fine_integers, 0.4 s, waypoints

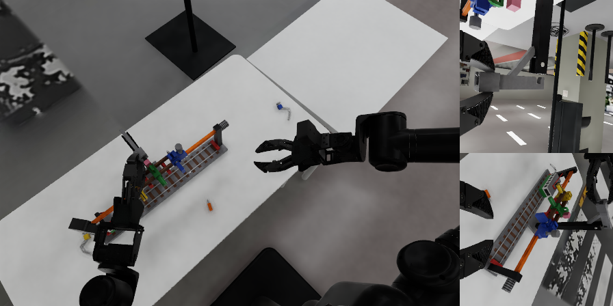R 412 -275 268, 65 50 -57, 60 -80 -1, 30. L 625 -9 326, 68 -73 -4, 5 0 100, 25. Camera 242 6 1053, 28 -27 -92, -69 -72 0
41233,-27517,26784,-24112,-7975,-12621,3050,62539,-861,32582,15106,6261,5525,2549

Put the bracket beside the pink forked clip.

41233,-27517,26784,-24103,-7998,-12602,3167,62630,-864,31705,15092,6153,5493,0
